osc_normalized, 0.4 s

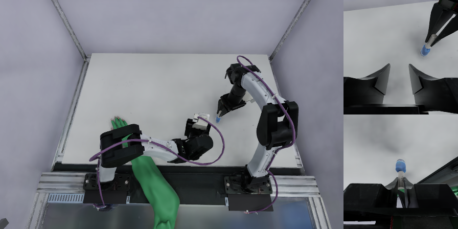R 302 -201 112, -7 7 -100, -91 -41 3, 15. L 247 -92 106, 96 -21 -21, -21 -98 -1, 49. Camera -176 12 933, 49 2 -87, 2 -100 -1

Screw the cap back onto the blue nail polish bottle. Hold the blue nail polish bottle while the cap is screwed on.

[-0.062, -0.338, -0.012, -0.001, 0.003, 0.297, 1.00, -0.016, 0.020, 0.028, 0.002, 0.024, 0.001, -0.14]
